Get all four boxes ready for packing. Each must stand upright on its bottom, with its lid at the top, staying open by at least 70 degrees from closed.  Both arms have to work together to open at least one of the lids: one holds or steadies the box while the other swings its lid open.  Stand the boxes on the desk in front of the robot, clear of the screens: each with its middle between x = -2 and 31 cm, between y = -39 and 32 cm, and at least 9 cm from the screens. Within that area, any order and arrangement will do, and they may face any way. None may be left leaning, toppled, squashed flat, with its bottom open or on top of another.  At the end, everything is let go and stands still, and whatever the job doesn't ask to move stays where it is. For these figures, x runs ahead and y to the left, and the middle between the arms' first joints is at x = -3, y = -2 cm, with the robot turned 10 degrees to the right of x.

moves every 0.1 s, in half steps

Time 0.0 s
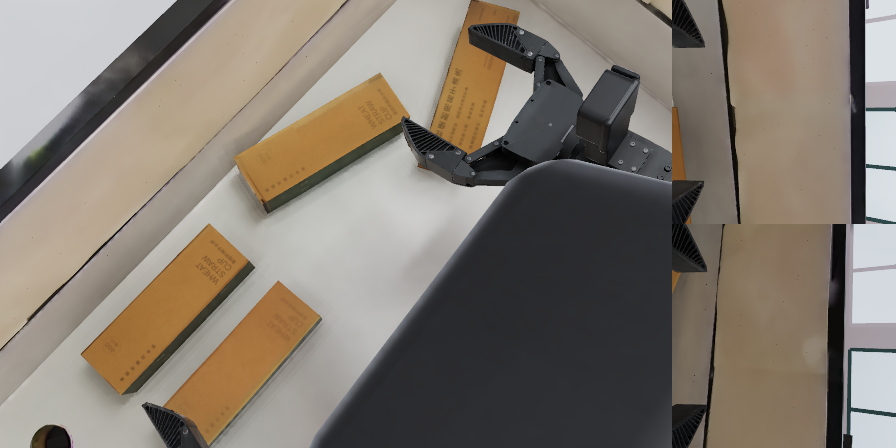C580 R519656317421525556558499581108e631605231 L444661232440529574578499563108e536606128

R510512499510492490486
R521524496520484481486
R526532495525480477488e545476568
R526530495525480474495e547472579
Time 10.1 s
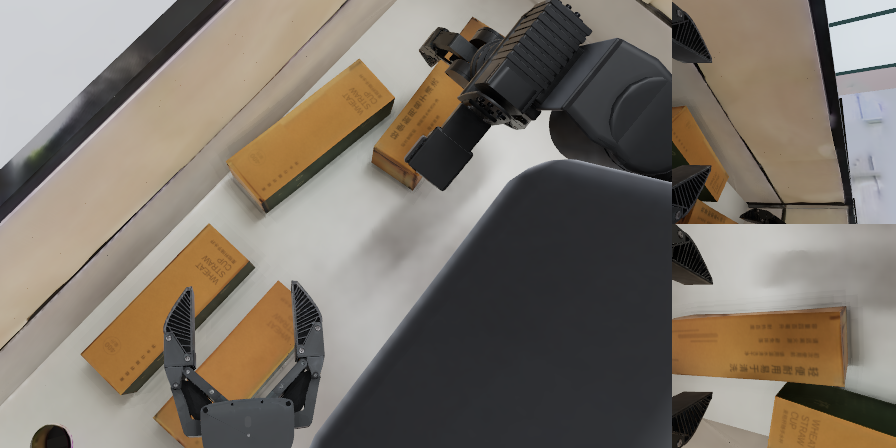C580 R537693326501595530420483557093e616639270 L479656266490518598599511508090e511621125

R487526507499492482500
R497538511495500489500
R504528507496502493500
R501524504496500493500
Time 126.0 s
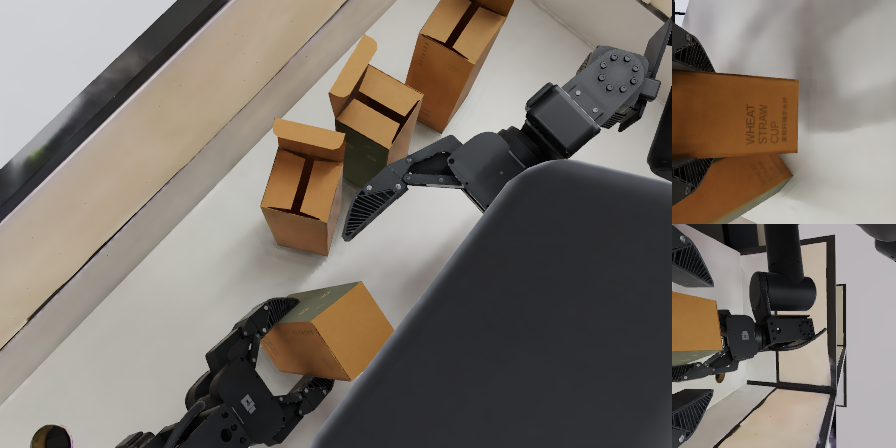C580 R505646260427522435434500575089e634621269 L495686254550568554442480579066e515644152

R472496479501500499500 L514500498490490463490e459506489
R475498482 L514502495490492466490
R476496484 L516496499491492464490
R481504485 L506498500495494480490e468502489
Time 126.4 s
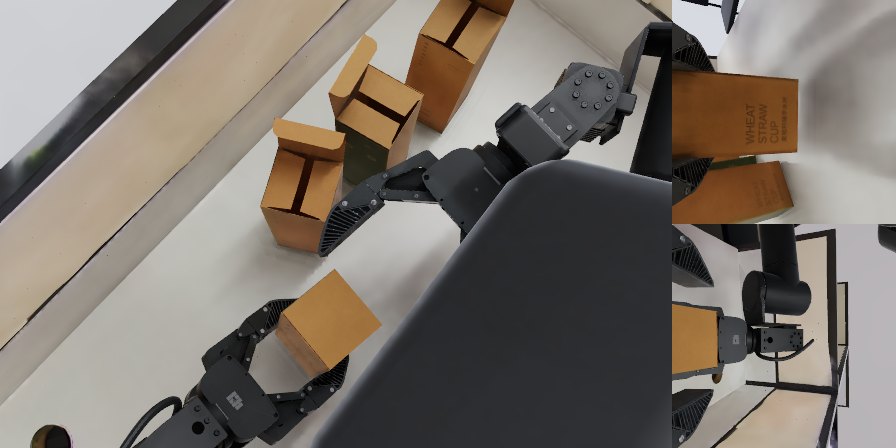C580 R501646256427523436434500575089e631624271 L497685254562557555434500575066e511645151

R485508487 Le457494475
R488512490 L503502494
R489512491 L506500497
R490510493 Le460492478
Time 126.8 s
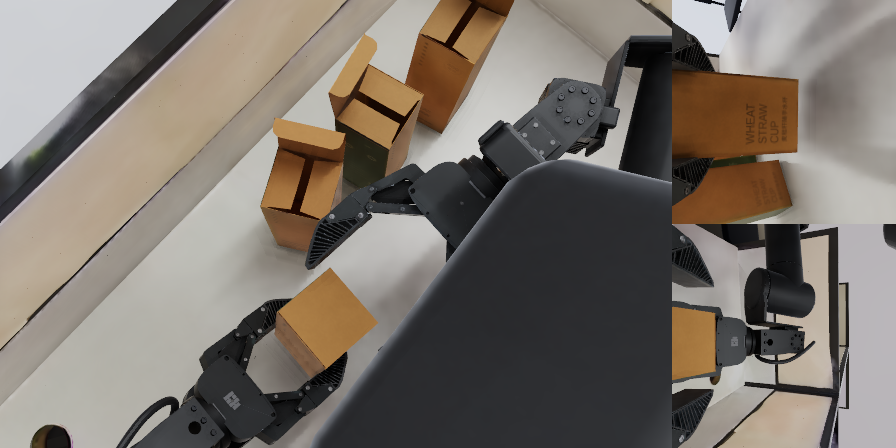C580 R498648254427522435434500575089e630626272 L497685254562556555433500574066e506645148

R490508493 Le448490472
R490510493 L500504494
R493506496
R496502498 Le464492482
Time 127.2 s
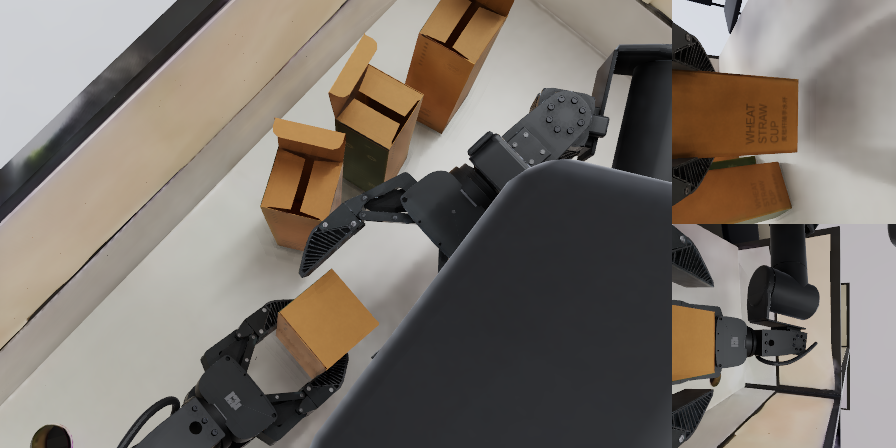C580 R497649253427522435433500575089e629627272 L497686254562557554434501575066e501644145

Le461492482
hold
hold
hold
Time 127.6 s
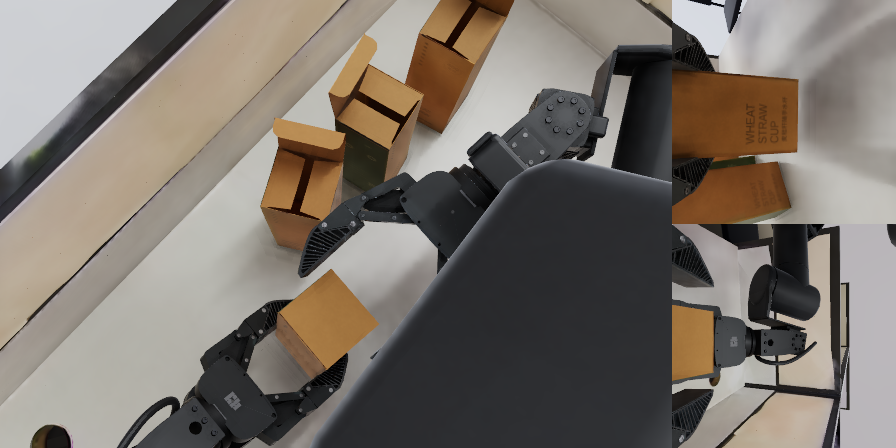C580 R497649253427522435434500575089e629627272 L497686254562557554434501575066e498643144

hold
hold
hold
hold
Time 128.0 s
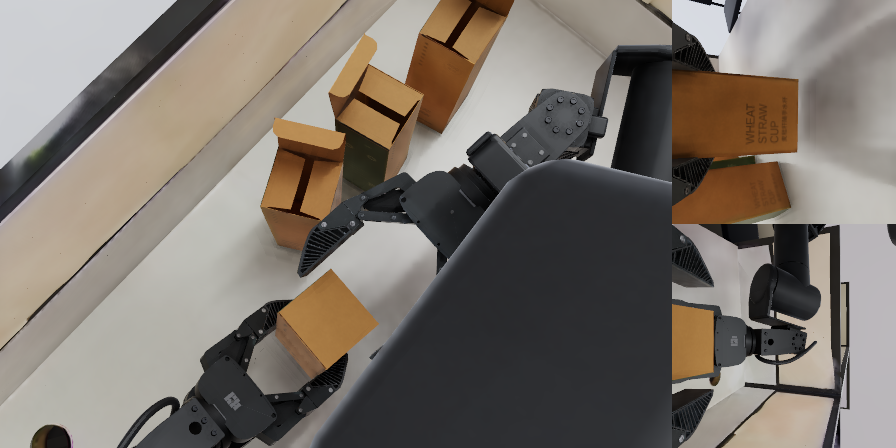C580 R497649253427522435434500575089e628628272 L497686254562557554434501575066e497643143

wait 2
R493506493500502500495
R486512485501500501495
R485512478500498500490
R484510480500498500490
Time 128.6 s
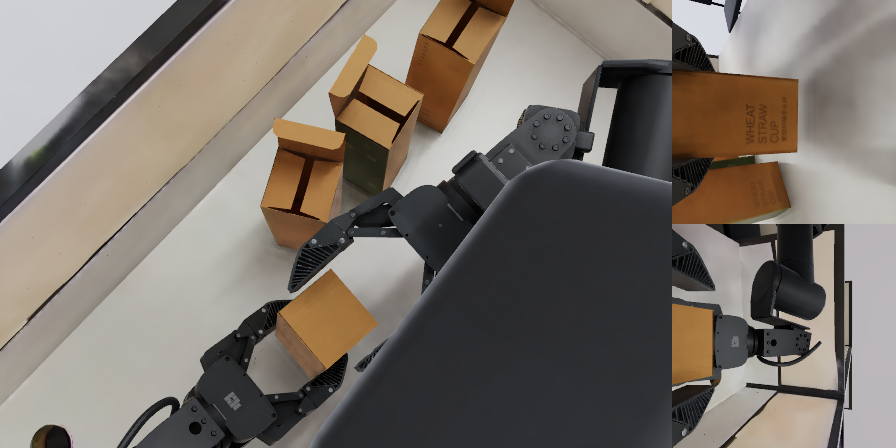C580 R494652250427523436434500575082e627629272 L497686254562557554434501575066e497643143

R490504487500498500490
R496500496500500500490
R500500500501500501490
R501498499501500501490
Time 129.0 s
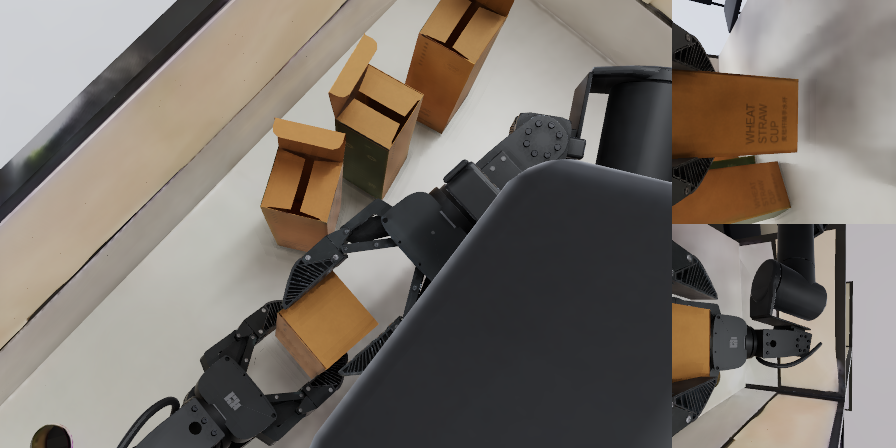C580 R493652249427523436434499575069e626630272 L497686254562557554434501575066e497643143

R501500499500500500490
R501498499500500500490
R501494499500500500490
R501490499500500500495
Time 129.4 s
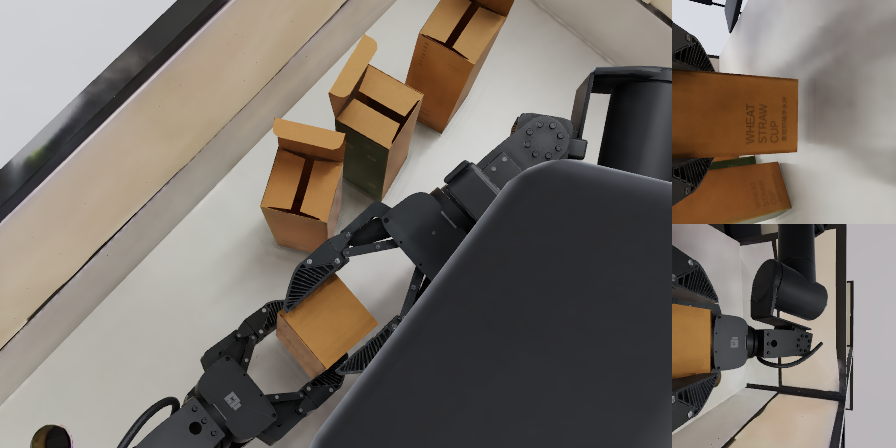C580 R493652249427524436434499575065e626630271 L498685254562557554434501575066e497643143

R503488500499500501495
R503486500499498501495
R503484500498498504505
R503480500497498506500 L497502500
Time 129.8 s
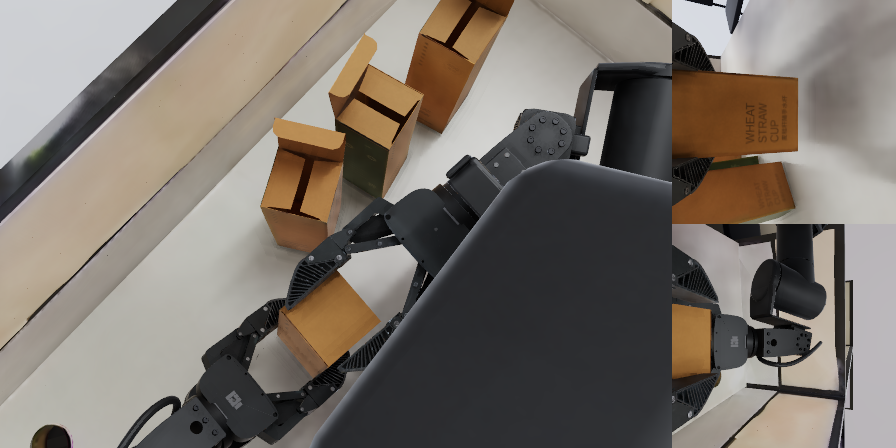C580 R494651250427523436434500575066e627630271 L498685254562556554434500575066e497643143

R503476500491498511500 L497504497
R504474502488500517500 L497506497
R507470504484500521500 L496510496
R510464507480500525500 L494512494
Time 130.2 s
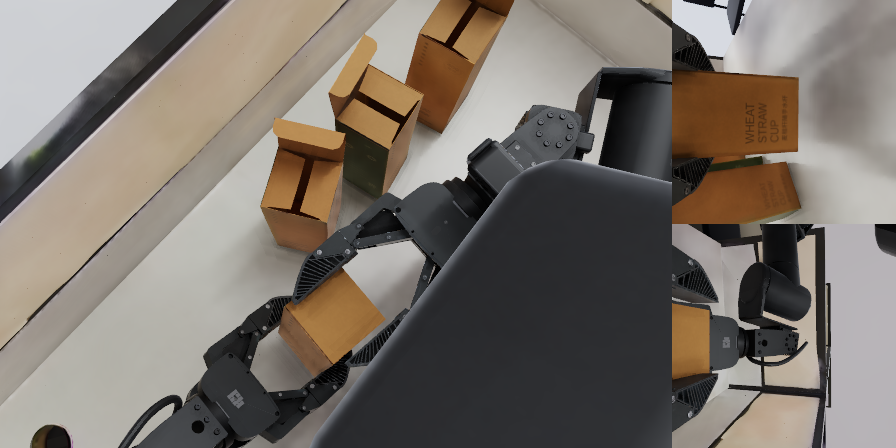C580 R495650251426513434434501575065e627630269 L499684255563556555435499576066e497643143

R511462509478500529500 L492514494
R514478512480500525500 L496508496
R518484513478498523500
R519486515477498525500
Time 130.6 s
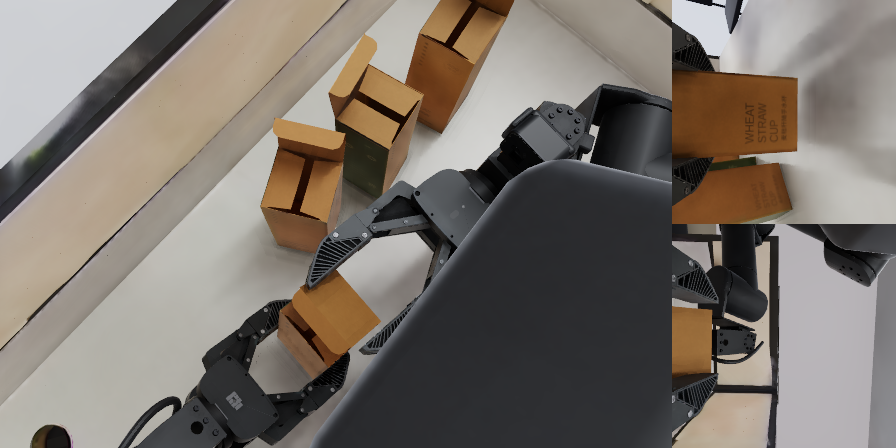C580 R499642254426483435434500575065e624633264 L498686254562557554434501575066e497643143

R521490516477500528500
R521494516477500528500
R511500509487500515500
R510504507488500514500
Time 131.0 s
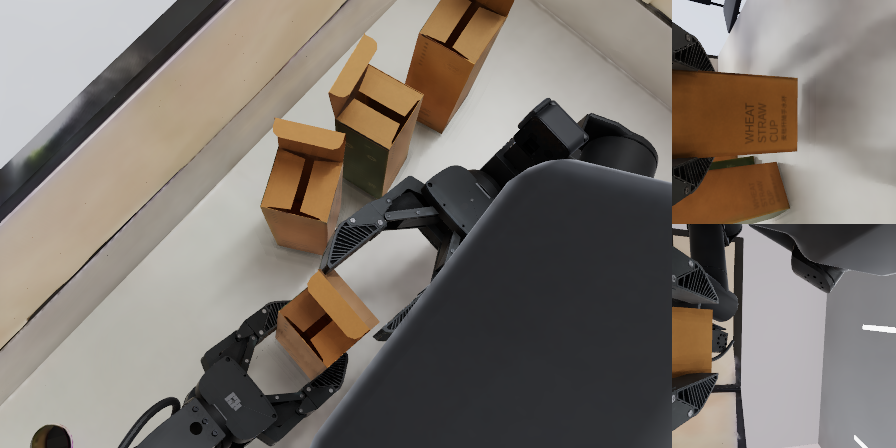C580 R502640257431463439434499575064e618637261 L497686254562557554434501575066e497643143

R515500510484498518500
R513502507485498517500
R507504502493500507500
R507506502493500507500e493506513
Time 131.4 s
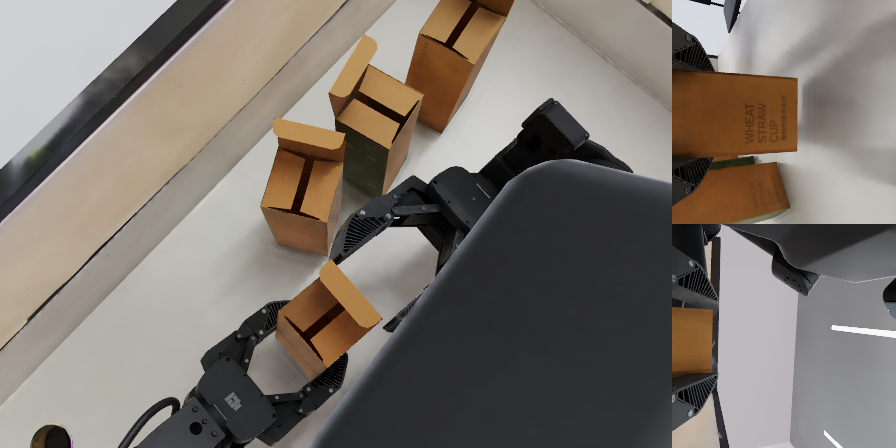C580 R504639259435450443434500575064e614641260 L497686254562557554434501575066e497643143

R511506506491500511500e487510515
R511508506490498512500
R511508506490498512500
R507508502493498507500
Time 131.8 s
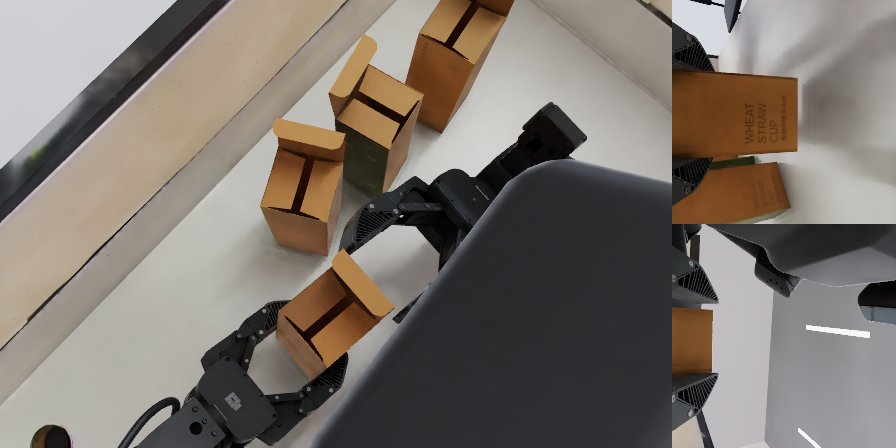C580 R506640261440440447434499575064e611643261 L497686254562557554434501575066e497643143

R501506499e498502518
R502504496e504500518
R502506496
R502506496
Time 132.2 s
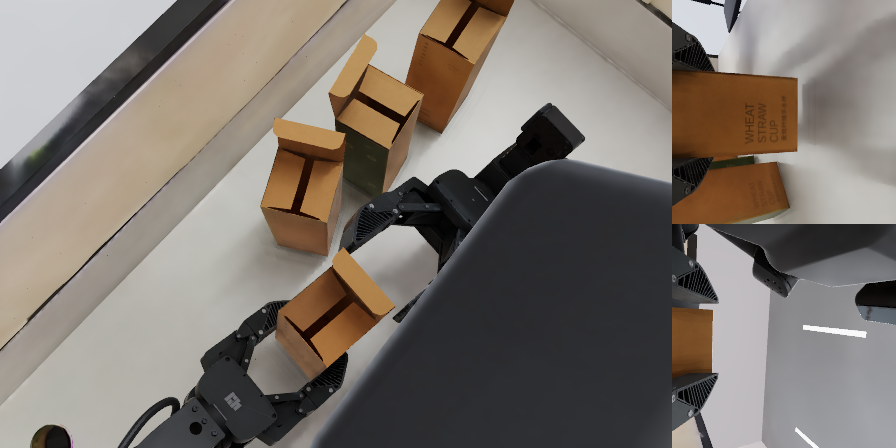C580 R506640261440440447434499575064e611643263 L497686254562557554434501575066e497643143

R502504496
R502504496
R502504496
R500504497
R500504497
R500504497
R500504497
R501504499
R501504499
R500504497500500500526
R500504497500500500526
R500496503500500500519
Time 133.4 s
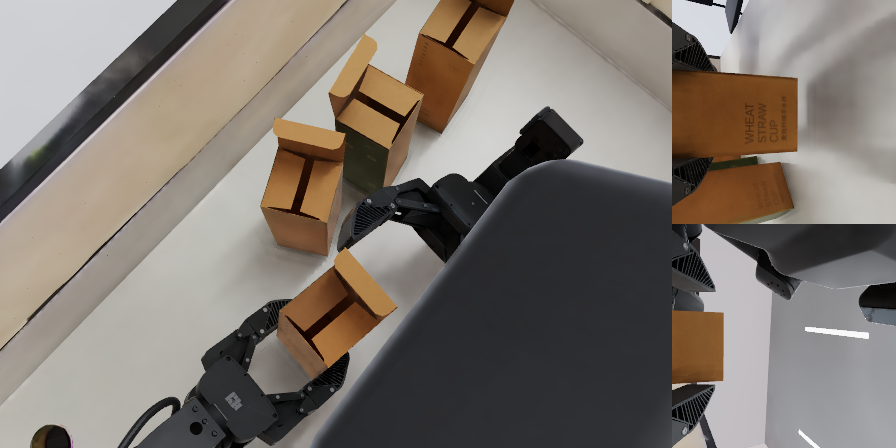C580 R507641260440440446433500574086e611643263 L498685254562556554434500575066e497643143

R498494504501502501507 L497506500
R500496503 L499504499
hold
hold
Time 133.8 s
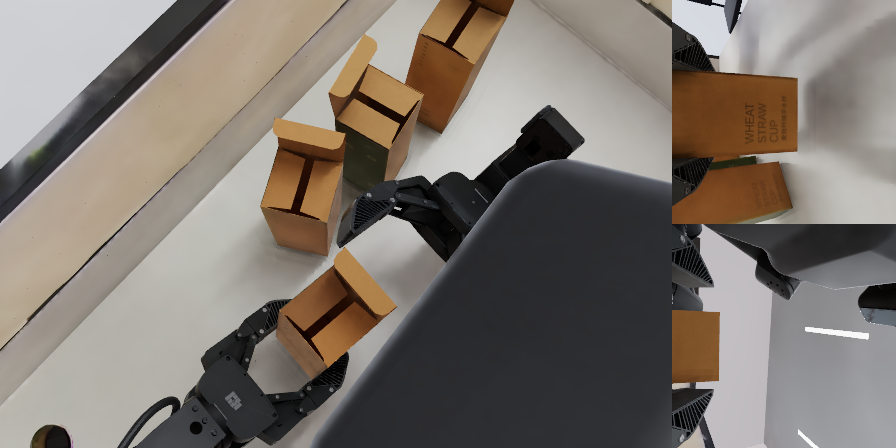C580 R507641261440440446433499575089e611643263 L498685254562557554434500575066e497643143

hold
R508498509
R518498516
R525496520 L497512497504500493490e480494491
R525492520 L496520496510500488490e480494491
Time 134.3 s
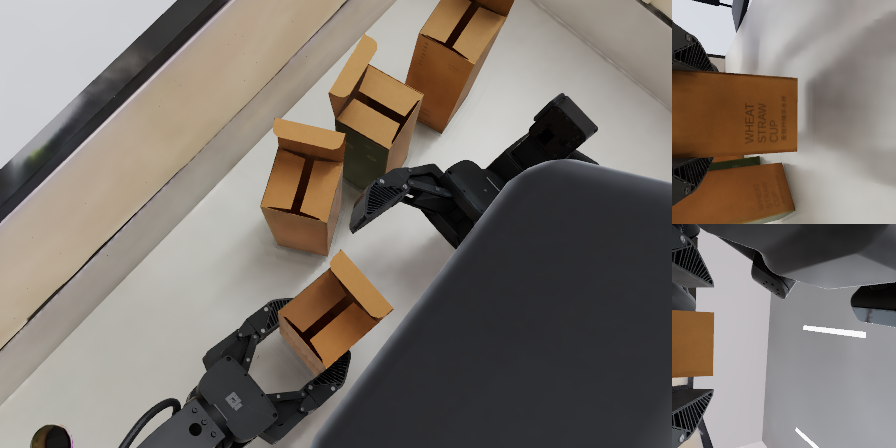C580 R510640264440440447434499575089e613642265 L498686254564553556434501575066e496642143

R522492518e520486530 L490526490507502490490
R518494513e518488530 L492520494506500492490
R513496505 L493514496506500494490
R506498500 L496512498
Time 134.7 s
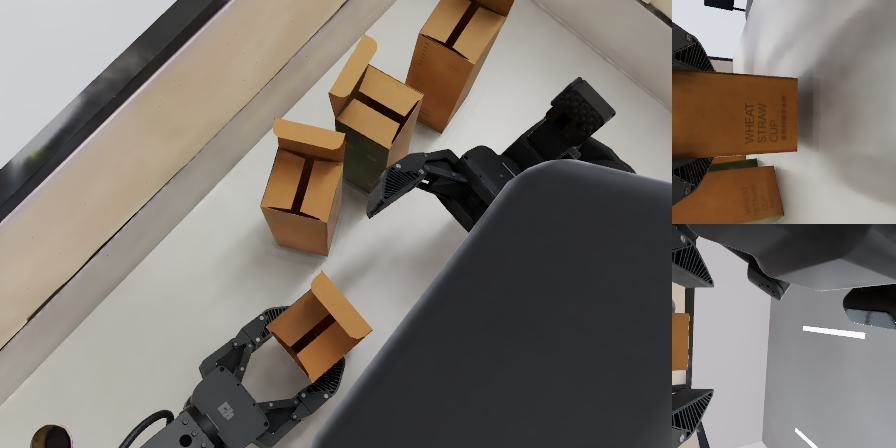C580 R513639267440440447434499575089e616640269 L497690253567547558434501575066e494642142

L496512501
L499512501
L500510500e510506507
Re502498514 L501508501e511506509
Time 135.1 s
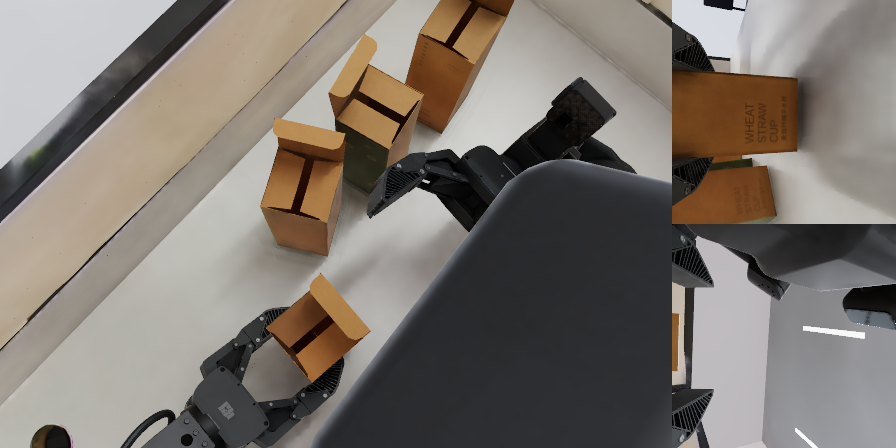C580 R513638267440440447434499575089e616640269 L497692253567546558434501575066e495643143

Re502498517 L499508501
L497506500
hold
hold
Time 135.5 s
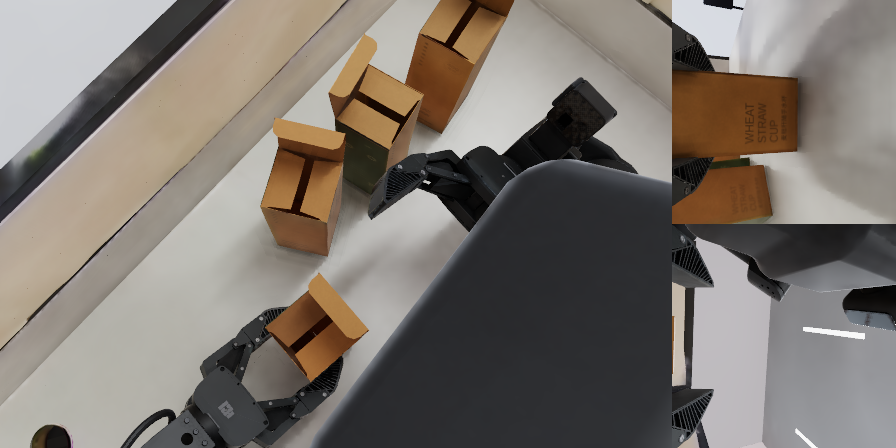C580 R513639266440440446434499575089e616639270 L497694253567546558434501575066e496643144

hold
hold
L500498500500500500535
L500500500500500500535
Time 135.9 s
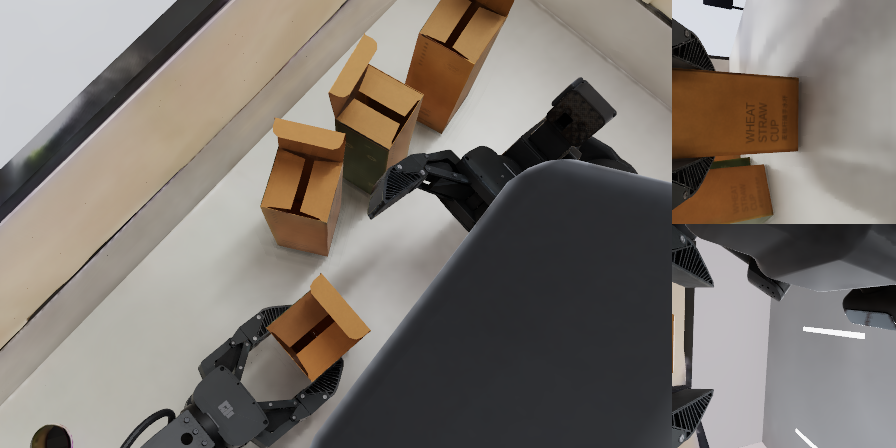C580 R513639266440440446434499575089e616639271 L497693253567546558434501575079e496643144

L500500500500500500529
L501500499500500500512
hold
hold
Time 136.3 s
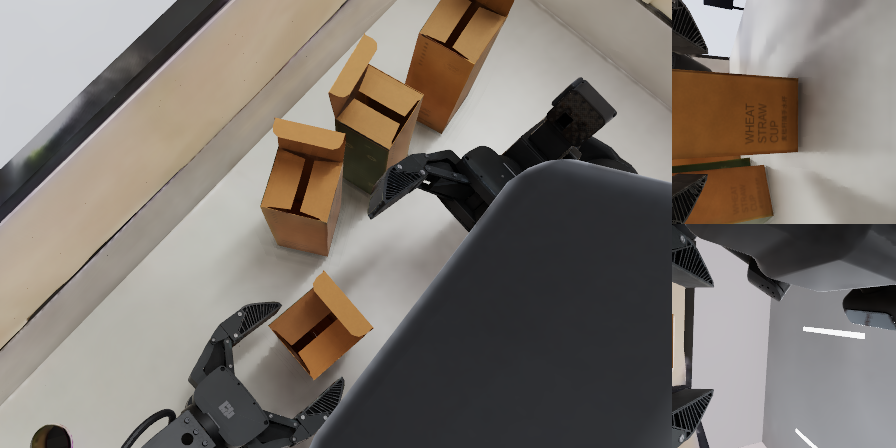C580 R513639266440440446434499575089e616639271 L497693253567546558434501575101e496643144

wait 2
L492494494
L482488487
L468480472
L463476466
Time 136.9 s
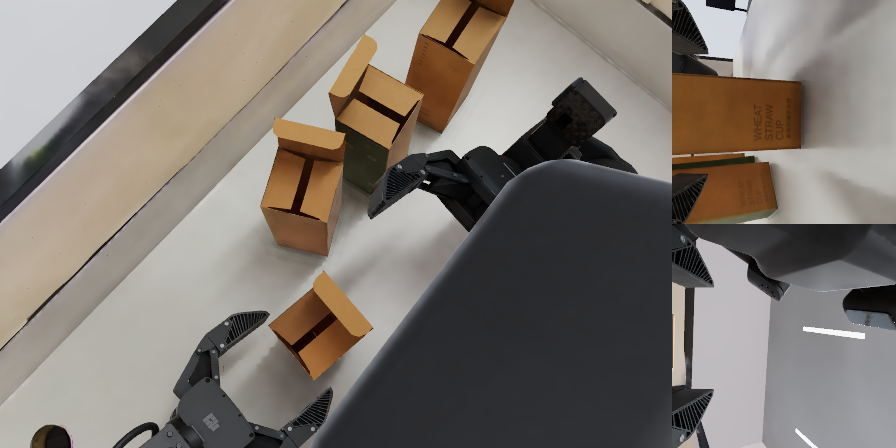C580 R513639266440440446434499575089e616639271 L493690249567546558434501575100e494641142

L463480469
L460466466
L453450459
L468468475
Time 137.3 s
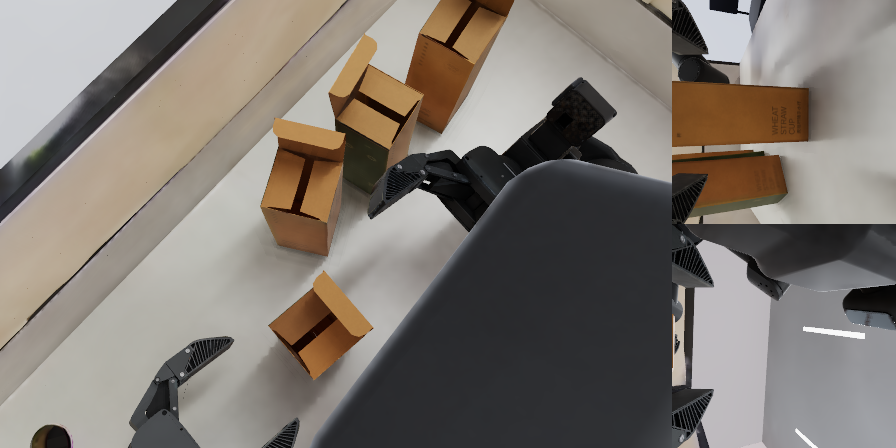C580 R513639266440440446434499575089e616639271 L485683243567546558434500575100e492638138

L489492491
hold
hold
hold
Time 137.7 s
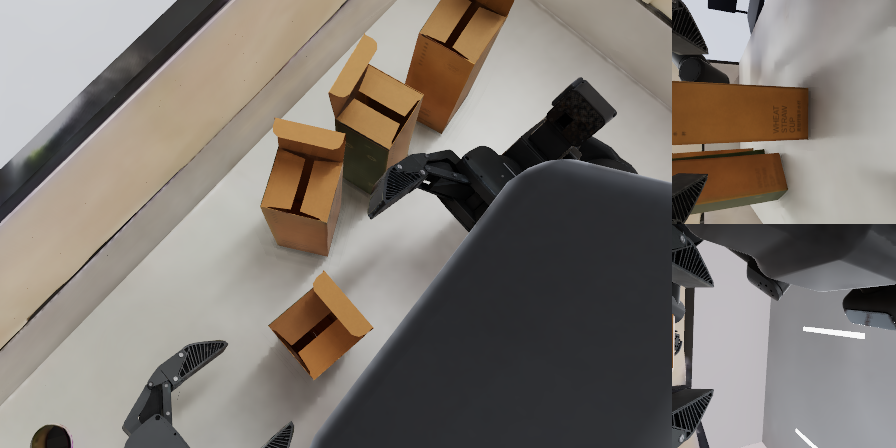C580 R513639266440440446434499575089e616639271 L484682242567546558434500575100e492638137

hold
hold
hold
hold
